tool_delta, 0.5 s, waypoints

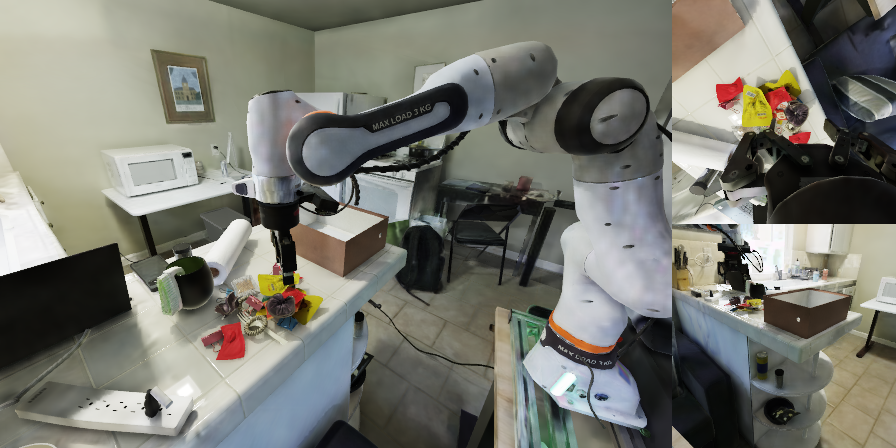R -103 333 472, 1 100 -2, 34 -3 -94, 82. Camera 471, 1 42 91, 100 -2 0

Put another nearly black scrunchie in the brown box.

R491508503503500501501
